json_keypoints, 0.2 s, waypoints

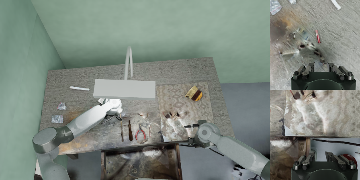R 392 -284 106, 8 5 -100, 15 -99 -3, 31. L 565 225 64, 19 28 -94, 83 -55 0, 35. Camera 65 9 1406, 45 3 -89, 5 -100 -1
{"right": {"points": [382.2, -290.0, 225.9, 388.5, -259.1, 107.3, 396.1, -309.9, 105.6]}, "left": {"points": [542.3, 190.8, 176.9, 588.5, 209.3, 64.3, 542.3, 240.0, 64.0]}}

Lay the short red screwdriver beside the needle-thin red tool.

{"right": {"points": [382.2, -290.0, 225.8, 388.4, -258.7, 107.2, 396.1, -310.0, 105.5]}, "left": {"points": [577.2, 225.5, 176.8, 617.6, 253.1, 64.1, 569.3, 273.4, 64.0]}}
